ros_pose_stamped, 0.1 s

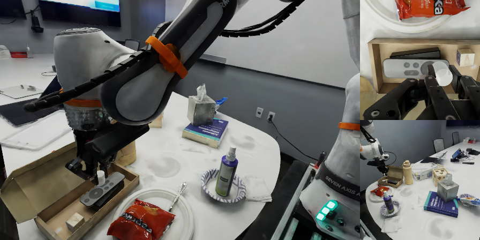R 450 456 135, 7 0 -100, -28 96 -2, 25. Camera 71 564 489, 62 -65 -45, -70 -72 7
pose: {position: {x: 0.4496, y: 0.4558, z: 0.1346}, orientation: {x: -0.140, y: 0.990, z: -0.003, w: 0.033}}
gripper: {position: 0.0250}

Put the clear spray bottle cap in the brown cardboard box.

pose: {position: {x: 0.4855, y: 0.5322, z: 0.0989}, orientation: {x: -0.139, y: 0.989, z: 0.005, w: 0.044}}
gripper: {position: 0.0000}
